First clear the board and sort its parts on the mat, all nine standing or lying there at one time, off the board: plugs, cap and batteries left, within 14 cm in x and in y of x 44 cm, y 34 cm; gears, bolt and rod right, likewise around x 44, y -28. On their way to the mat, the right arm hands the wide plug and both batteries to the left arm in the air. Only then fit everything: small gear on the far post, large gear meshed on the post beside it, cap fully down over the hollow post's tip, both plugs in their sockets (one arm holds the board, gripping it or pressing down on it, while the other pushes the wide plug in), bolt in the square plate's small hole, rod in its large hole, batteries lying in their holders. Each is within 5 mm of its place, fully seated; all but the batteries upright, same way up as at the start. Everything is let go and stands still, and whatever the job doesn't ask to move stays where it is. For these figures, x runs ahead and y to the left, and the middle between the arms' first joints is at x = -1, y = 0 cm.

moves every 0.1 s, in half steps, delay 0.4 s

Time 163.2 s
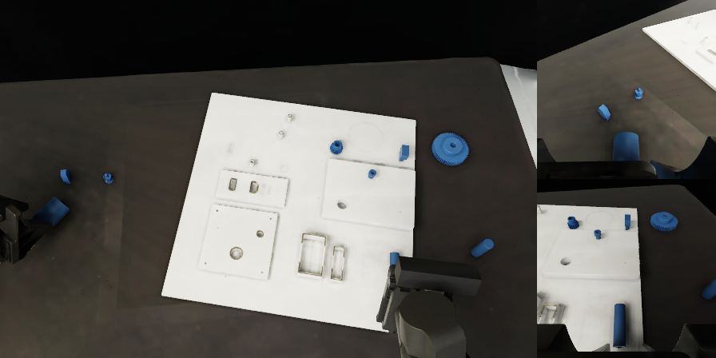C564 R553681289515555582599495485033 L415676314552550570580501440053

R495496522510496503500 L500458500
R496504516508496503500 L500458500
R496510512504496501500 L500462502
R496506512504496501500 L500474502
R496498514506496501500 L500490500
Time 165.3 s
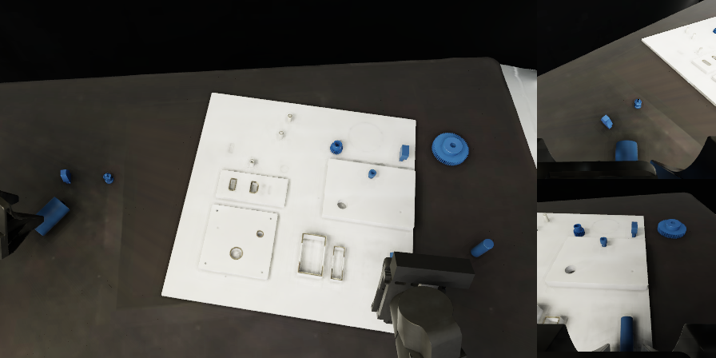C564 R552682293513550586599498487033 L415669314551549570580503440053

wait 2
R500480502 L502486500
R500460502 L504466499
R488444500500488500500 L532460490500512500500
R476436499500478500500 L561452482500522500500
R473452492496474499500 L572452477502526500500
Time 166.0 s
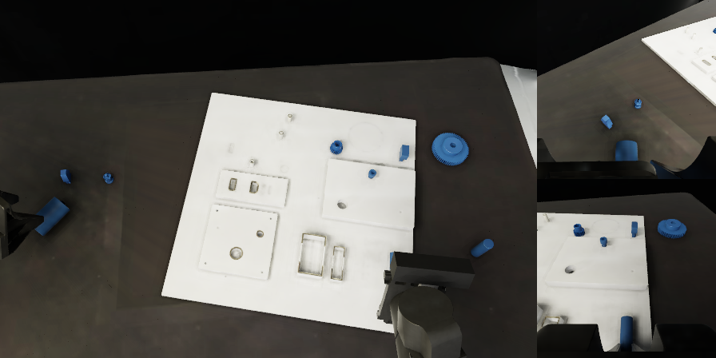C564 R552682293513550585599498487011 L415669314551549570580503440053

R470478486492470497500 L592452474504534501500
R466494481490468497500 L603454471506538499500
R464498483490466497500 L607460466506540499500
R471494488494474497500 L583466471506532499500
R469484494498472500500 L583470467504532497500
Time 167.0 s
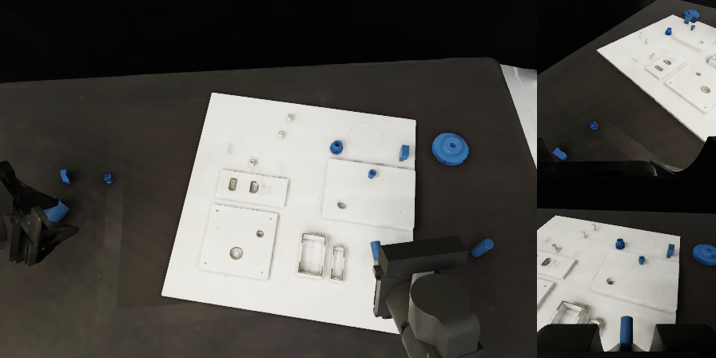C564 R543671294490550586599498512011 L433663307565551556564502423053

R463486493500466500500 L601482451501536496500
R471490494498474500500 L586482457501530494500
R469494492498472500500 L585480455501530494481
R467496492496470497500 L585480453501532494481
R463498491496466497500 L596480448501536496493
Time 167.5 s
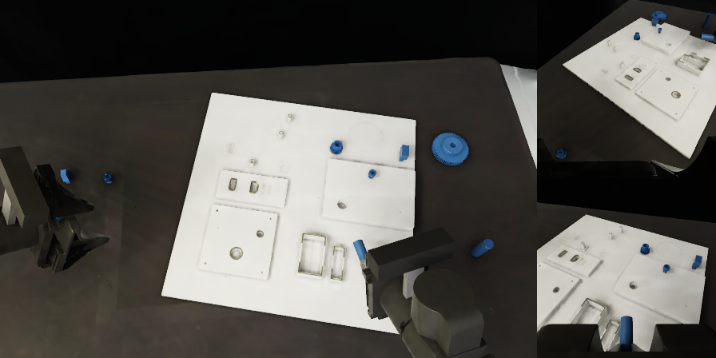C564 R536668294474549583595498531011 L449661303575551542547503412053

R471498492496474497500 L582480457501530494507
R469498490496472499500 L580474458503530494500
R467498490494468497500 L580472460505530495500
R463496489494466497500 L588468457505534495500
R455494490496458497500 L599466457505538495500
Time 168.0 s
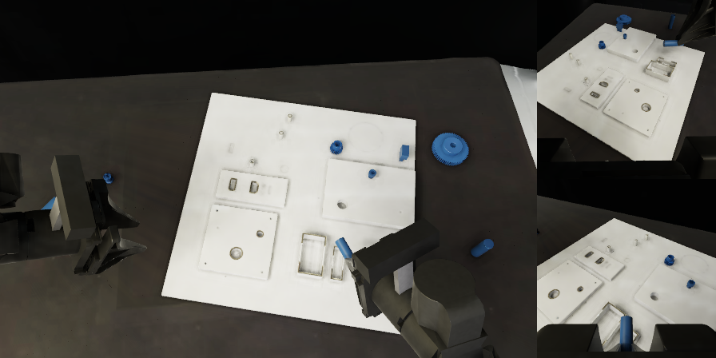C564 R530666294460548578588498547011 L464661296582552526530501405035

R447492487496452499500 L596462460505536495500
R442494484496446499500 L564464476507526495500
R440492482496444499500 L539474483505516495500
R438492480496442497500 L518482488503508494500
R438492478496442497500 L512484489501506494500
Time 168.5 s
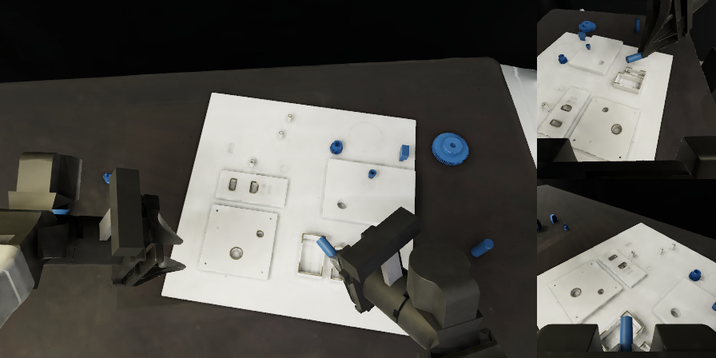C564 R524664294445549568577497564011 L478659290585552511512501401034

R437492473494442497500 L509484491501506494500
R438494469494440499500 L511484491501506494500
R434496467494440497500 L511484493503504494500
R434498465494440497500 L506488497
R452502463492454497500 L504490499
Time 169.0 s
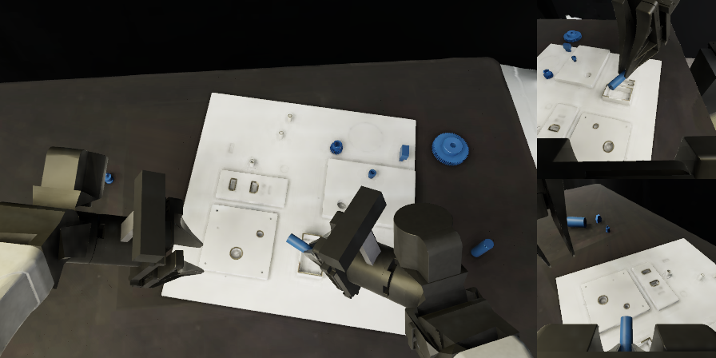C564 R514661296427549548553496585011 L482658288586551507507502400034

R458502464492458499500 L502492500
R464502465492462499500 L502492500
R462502469492464497500 L502494500
R470502470492470497500 L500494500
R474502468492474497500
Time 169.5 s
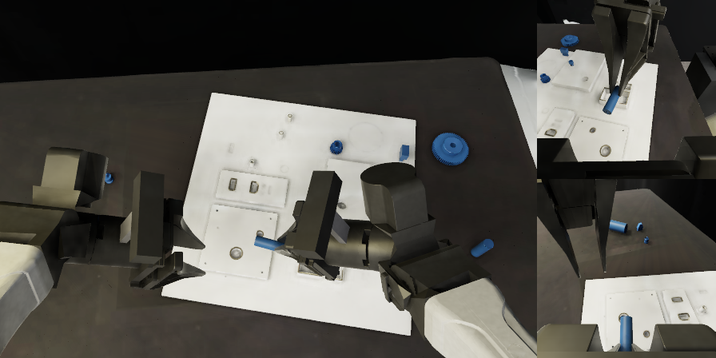C564 R505659295417549526527495596011 L483657288587549506506501400034

R478502471492476497500
R475504472492476499500
R473502472492476499500
R473502472492476499500
R479502473492480497500
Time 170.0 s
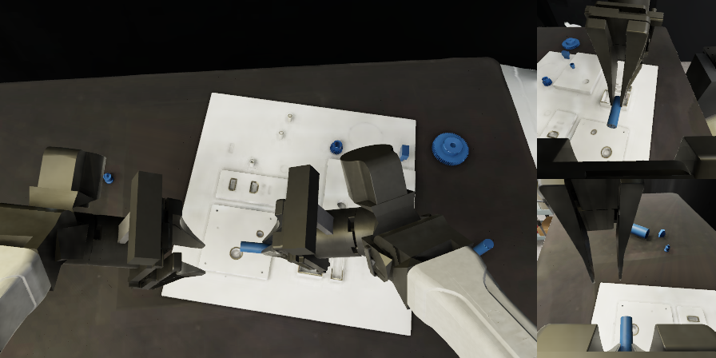C564 R500658294414549512511495599011 L483655288587549506506503400034

R485502474494486497500
R490504472492490497500
R491506475492494499500
R491504477492494499500
R491504479494494499500
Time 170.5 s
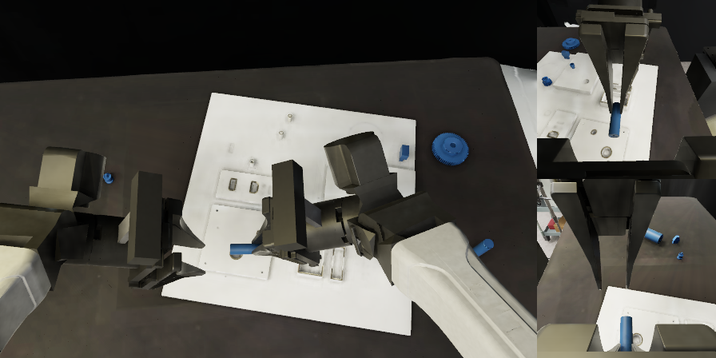C564 R497658294413549502500495600011 L483655288587549506506503400034

R492504483494496499500
R495502489
R499502496
hold
hold
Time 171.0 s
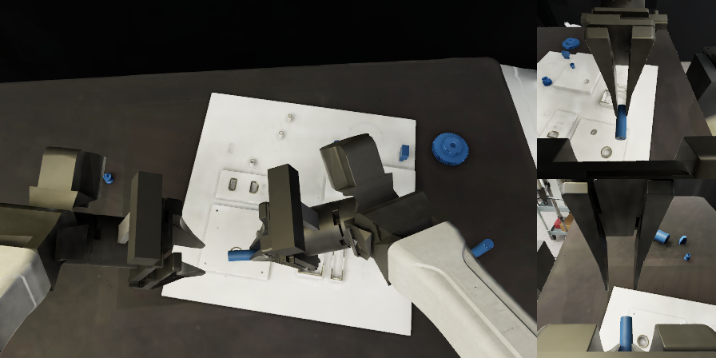C564 R496658291413550498496498600011 L483655288587549506506503400034

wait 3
L512504502
L524508503
L532510504
L534510505498500502500
L519510507
L515512510
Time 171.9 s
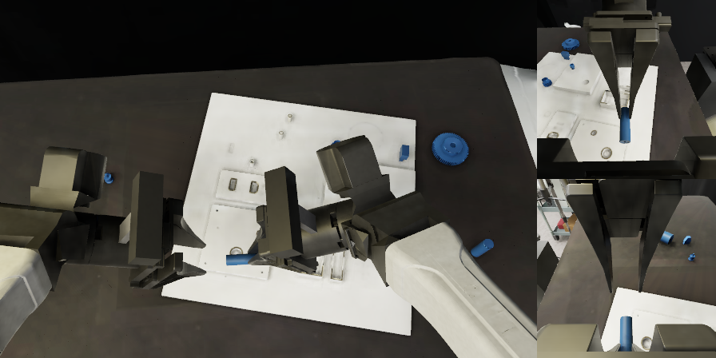C564 R496658291413550497496498600010 L484655288587549506505503400034

L513514512497494504500
L515516512497494504500
L509518509497494506500
L507520509497494506500
L505522509495494505500
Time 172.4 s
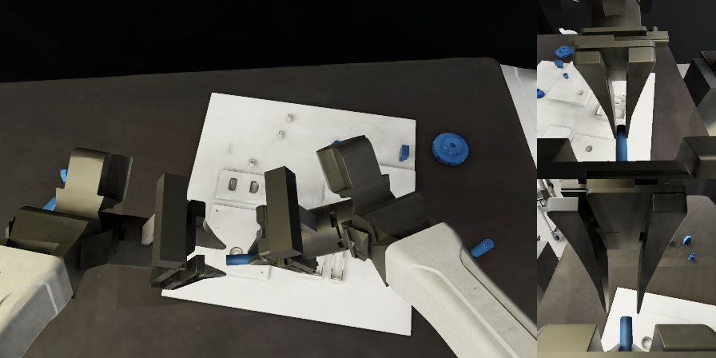C564 R496658291413550497496499600010 L490655287588547504503504400034

L509522507495494505500
L509522507495496505500
L505524507495496507500
L499524506495494507500
L495524507495494507500
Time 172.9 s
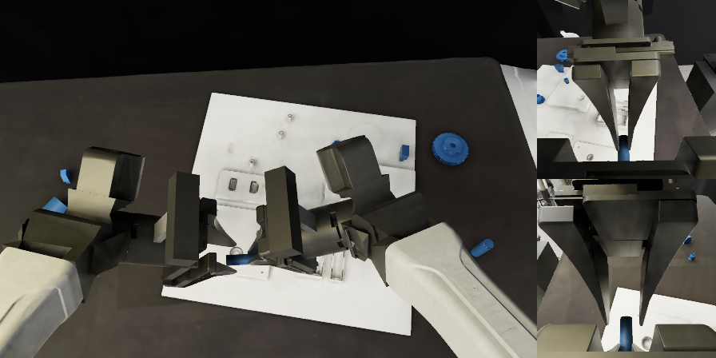C564 R496658290413550497496499600010 L494655288588546505503505400034

L493524509495494505500
L493524507495494505500
L493524505495496505500
L493524505493496505500
L494520503495498505500
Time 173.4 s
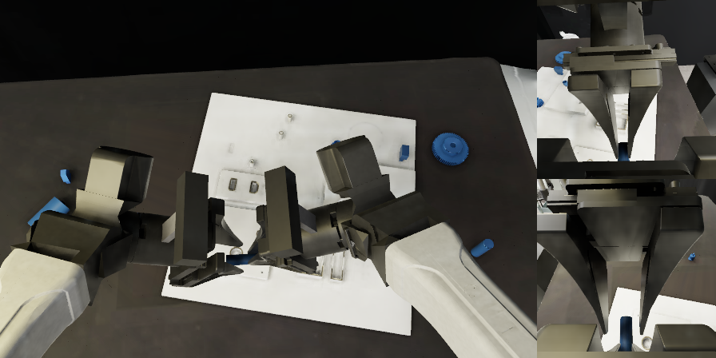C564 R496658290413550497496499600010 L495655288588547505503505400034

L496512501
L496502501
L498498500
hold
L498498500498500500473
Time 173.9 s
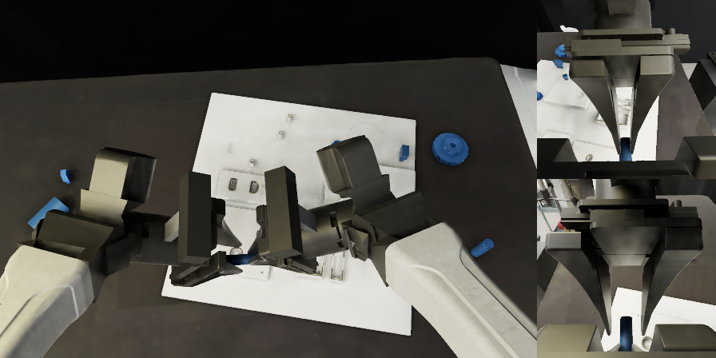C564 R496658290413550497496499600010 L495658289587549505504503400034

L500498500500500500473
L500498500500500500486
hold
hold
hold
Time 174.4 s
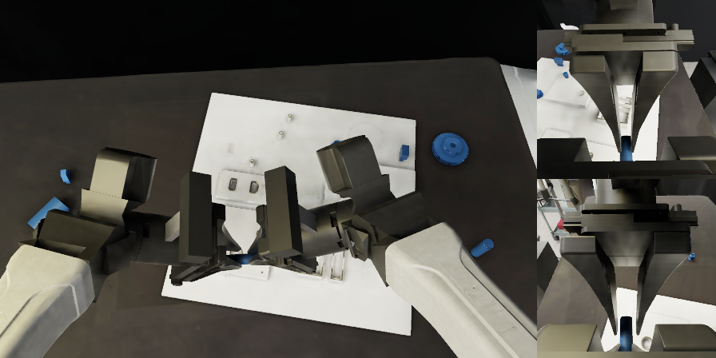C564 R495658291413550498496499600010 L494658289587550505505503400010

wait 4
R502500500500500498525
R502500500500500500525
R502500500500500500518
hold
hold
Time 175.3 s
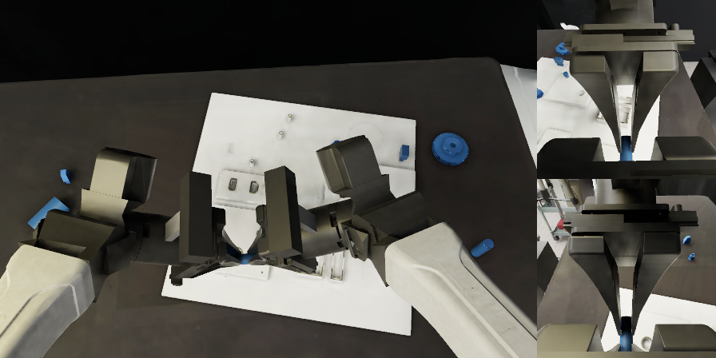C564 R495658291413550498496499600017 L494658289587550505505503400010

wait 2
R522500501 L480498497
R542500502 L460498497
R562502506500506500500 L436500497500496498500
R579504511498514500500 L417502503501490496500
R576502508496516499500 L421500502503490496500
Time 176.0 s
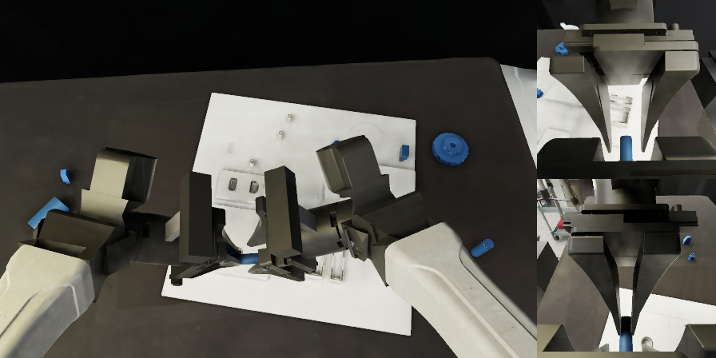C564 R495658291413550498496498600035 L494658289587550505505503400010

R563498509498522500505 L427508500503484494500
R550490515500528502505 L431516501503478494500
R540486517504530503500 L439516500503478494500
R538480533508536501500 L437506518509472495500
R542480546510542499500 L433500531515466496500
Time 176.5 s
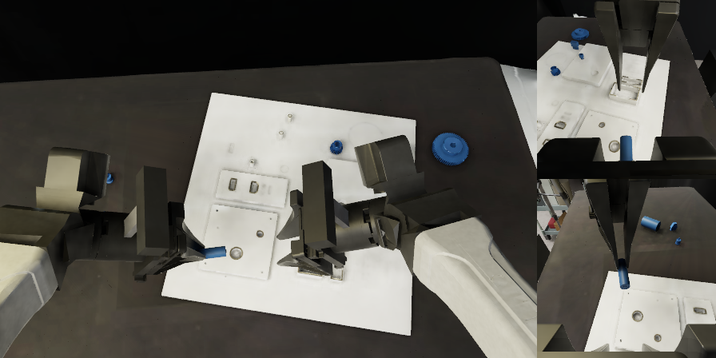C564 R507661294414551504504500600036 L481660292585551512513502401010

R542480548510542499500 L439498532517468496500
R545482552510544497500 L431504535516466498500
R547484555510546497500 L426506541516464500500
R544482550510544497500 L430506537514466502500
R547482553510546497500 L424508538514462504500
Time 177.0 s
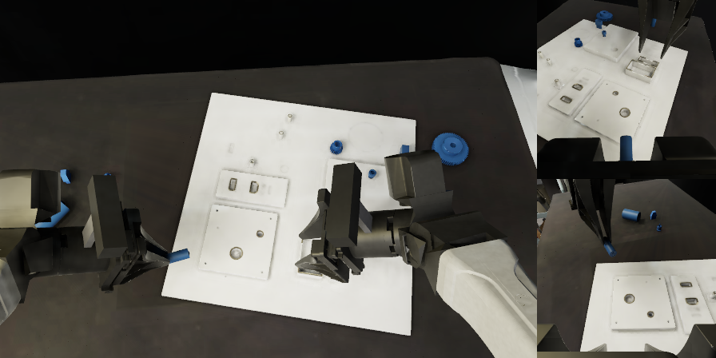C564 R514664296416550518523504597040 L466666292582551526533496406010

R551480555510548499500 L420510540514460504500
R548478551512546500500 L426510537511464506500
R552480551510548499500 L420512538511462506500
R554480552510550497500 L418516539511460506500
R550476551510546497500 L425522532509464505500
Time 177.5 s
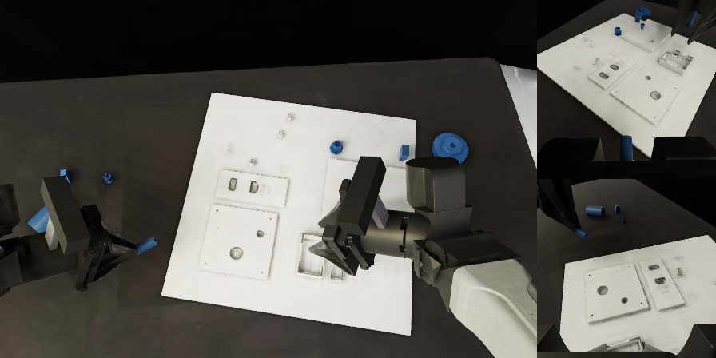C564 R520666302423552536544503590040 L453671298575550544552497415010

R557478554510550497500 L440540526508470503500
R563480557512556500500 L455554522506476503500
R571484560510562499500 L472564514504484503500
R575484560510566499500 L481560510504488503500
R574482564510566499500 L485536510507492505500
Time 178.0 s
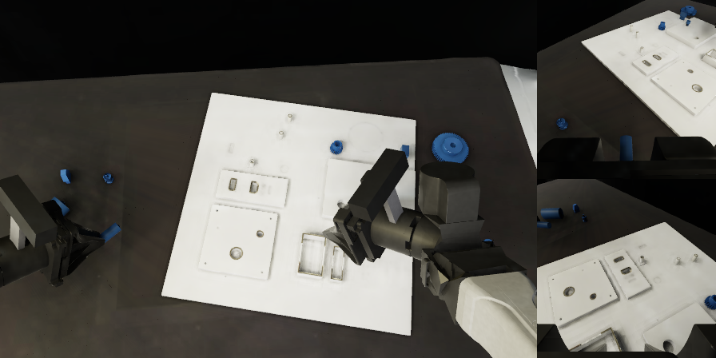C564 R527668309434553553564502577040 L440673304562550560569501428010

R576486563510568499500 L487516510509494505500
R579494561506568499500 L487504510509496505500
R581506557504570501500 L489504507508496503500
R581512555502570500500 L490506503506496503500
R581506555504570501500 L492506501
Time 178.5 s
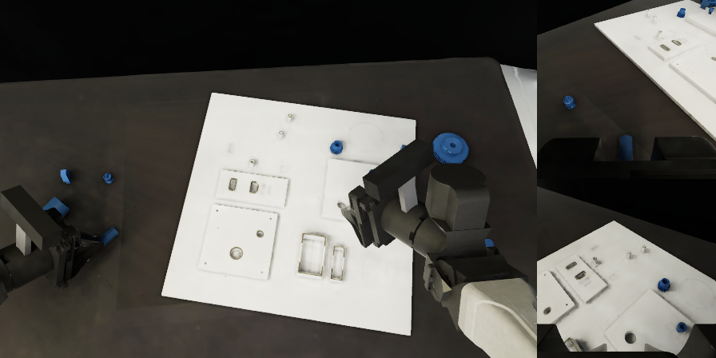C564 R536668317453552571583500555040 L438683304560551562573499431010

R565492545506552501500 L494506501
R560482548510548501500 L498502502
R556472552512544500500
R555472554512544500500
R546472545512536500500
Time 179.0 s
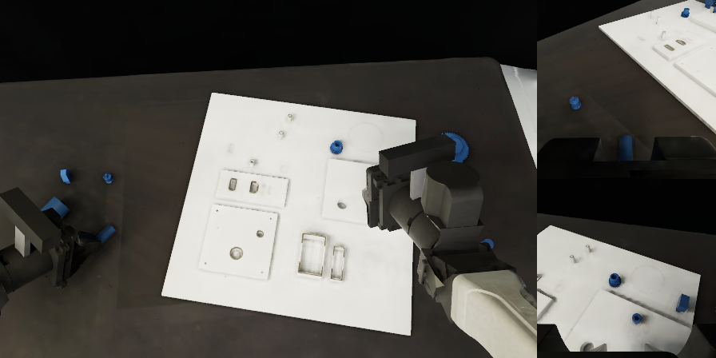C564 R547674325483555582598499521040 L437683305558549565574503433010

R541474538510532501500
R538474535510530501500
R535474537510528501500
R536476535510528499500
R534478533508526499500
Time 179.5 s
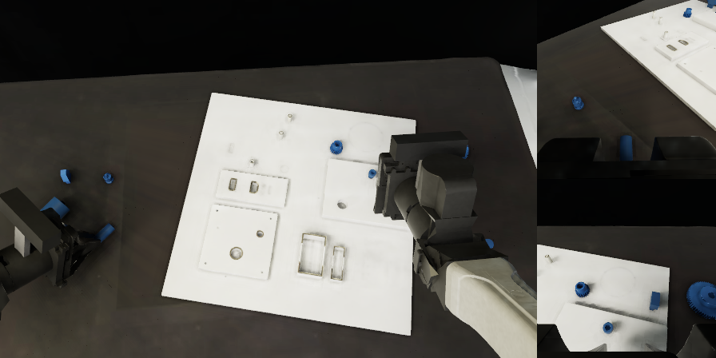C564 R553675329499554584600498503040 L437683306557549566574503433010

R534478533508526499500
R528474530510522501500
R523474525508518501500
R519476521508514501500
R517476520508512501500
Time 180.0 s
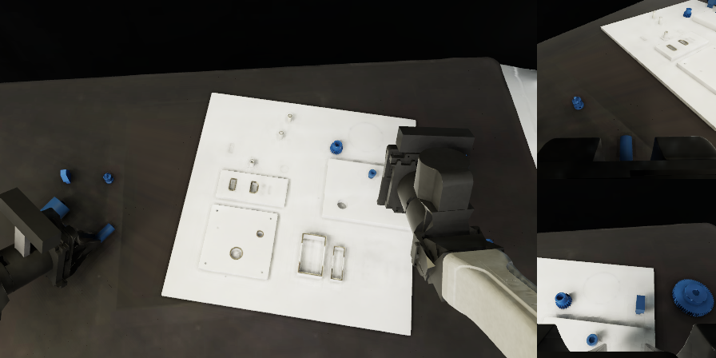C564 R556675332508554584600497492040 L437683306557549566574503433010

R516478518506510501500
R514478518506508501500
R512482514506508501500
R511490506504506501500
R508498501
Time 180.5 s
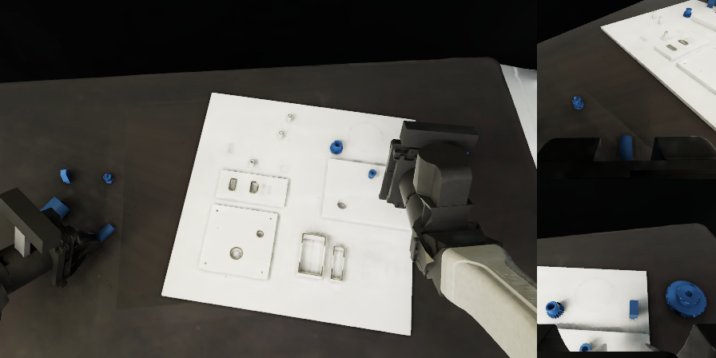C564 R558675334512553584599498487040 L437683306557549566574503433010

R504500501
hold
hold
hold
L500502498498500500525
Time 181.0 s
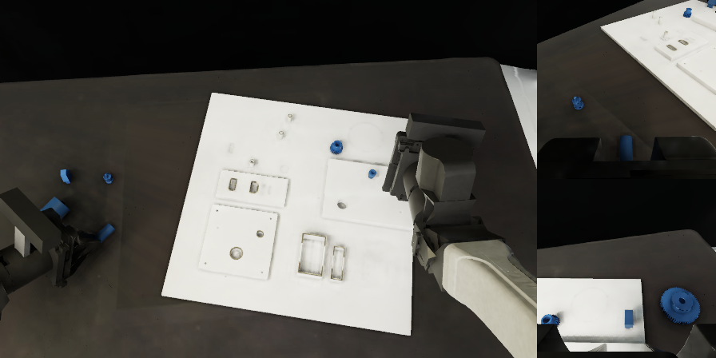C564 R560672335515551585599498483040 L437683306557549566574503433010

L500502498498500500525
L500502498498500500516
hold
hold
R500504498
R501504496
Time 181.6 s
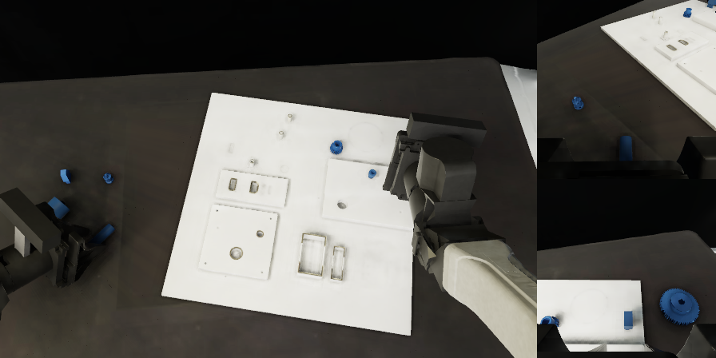C564 R560672336515550585599499483040 L437683306557549566574503433036

R500502498
R502504514 L500484502
R506502531 L497470504
R509502550 L497452504
R510494558 L496434512506500501500
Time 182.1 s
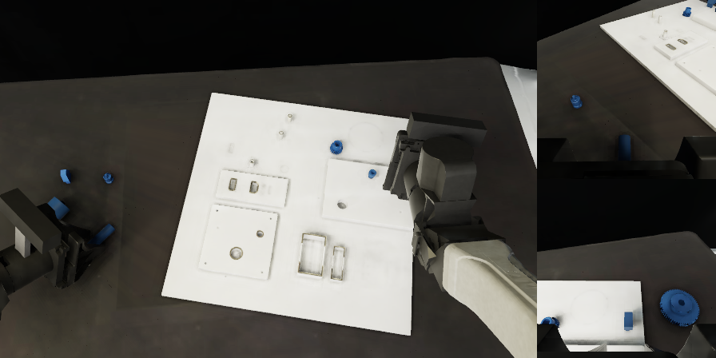C564 R560672336515550585599499483040 L437683305558550565574502433035

R506492543 L494430517510500503500
R501506522 L493424519514500504500
R497518508494494497500 L494426517512500504500
R495520505494494497500 L494434515512500504500
R495518505498494498500 L494442517512500504500
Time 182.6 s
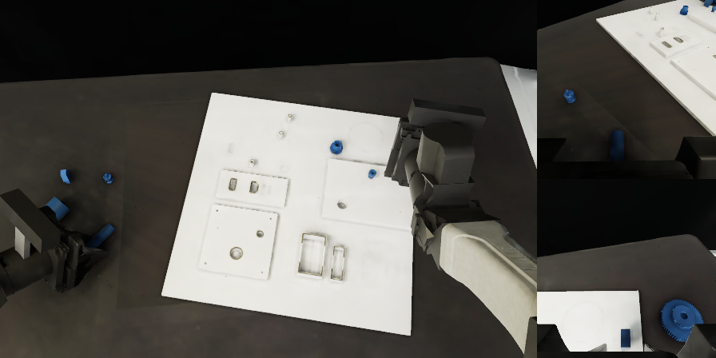C564 R562673344517549585598499481040 L437682303558552563574498433035

R495512507 L494450517512500504500
R495508507 L494456517512500504500
R494512503 L493456519514500504500
R494514499 L493454519514500504500
R495518495 L493454521514500504500
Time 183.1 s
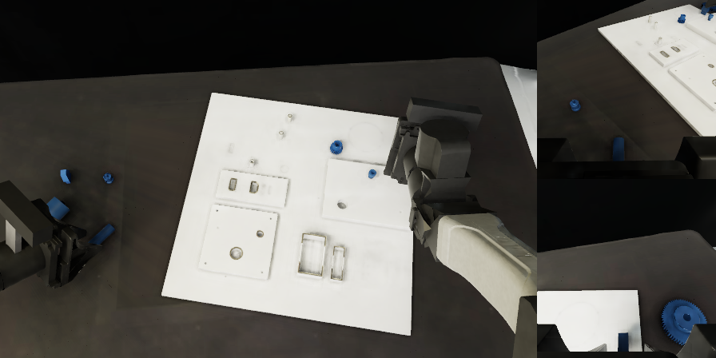C564 R563677344518551584598498481040 L437678303558552562574497433035

R493524491496494499500 L493458519514500504500
R493524489496494499500 L494472513510500503500
R493522489494494499500 L497490504
R493518491496494499500
R495514493496494499500
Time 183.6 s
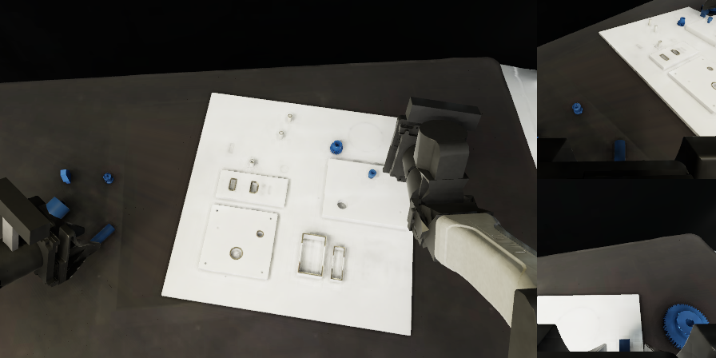C564 R563677346518549585598499480040 L437673305558550564574501433035

R495514493496494499500
R493516491496494499500
R495514491496496499500
R497510494
R498504498
hold
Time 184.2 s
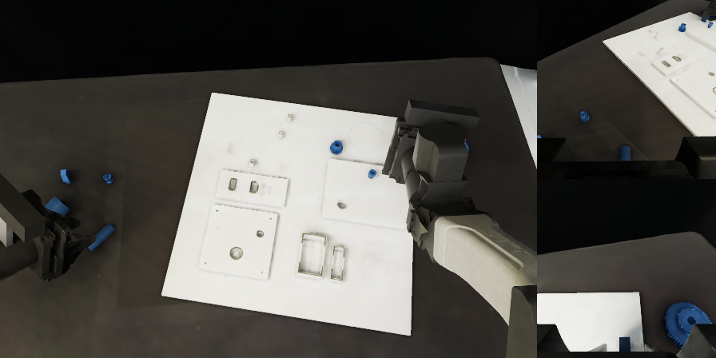C564 R562678345517549585598499481040 L437672306557549565574502433035

hold
R500500500500500500466
R500500500500500500466
R500500500500500500480
hold
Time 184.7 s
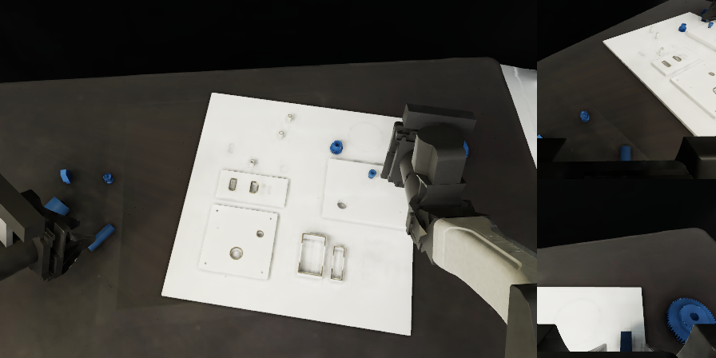C564 R562680344516550585598498483040 L436672306557549565574502433035

hold
hold
R500478500 L504484499
R500458500 L506464499500502500500
R495428495500496500500 L529454492500514500500
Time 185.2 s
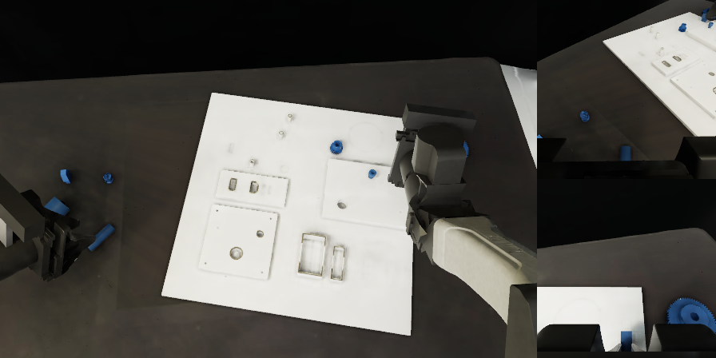C564 R562680344516550585598498483009 L436672306557549565574502433035

R489400492500492500500 L552446485500524500500
R487380494502490500500 L565450479500530500500
R469382490506478499500 L589462468498538498500
R455400478506468499500 L600470459497544496500
R452430469502466500500 L590474460497540496500
R443454460500460500500 L592470460499542496500
R438472449498456500500 L594466460501544496500
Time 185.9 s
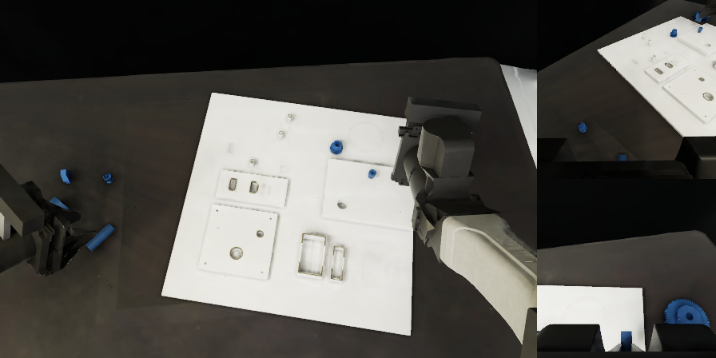C564 R561673343513552584599498486009 L440666305561550562570504428035

R442482450496460499500 L588464463501542496500
R436478449498458500500 L590464462501544496500
R430470450502454500500 L592466460499544496500
R434468453502458500500 L584472461499540496500
R432466453504456501500 L588476457497542496500
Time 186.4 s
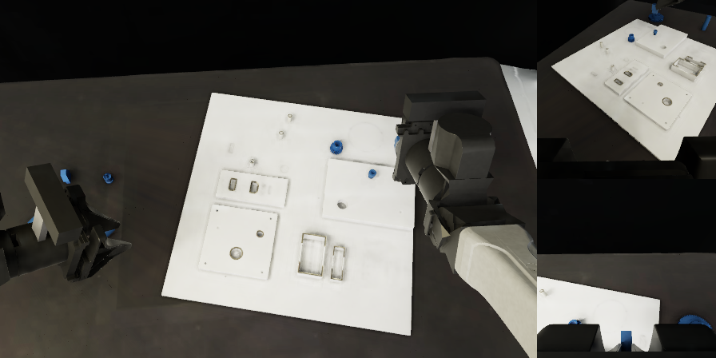C564 R554665337494551586600498508009 L457662299575550543549503413035

R430468450502454500500 L589480453494542497500
R438472451502458500500 L580484458492538497500
R431472444502454500500 L580490458490540497500
R426472438502448500500 L576496458488538496500
R417472430500442500500 L557500463488530496500
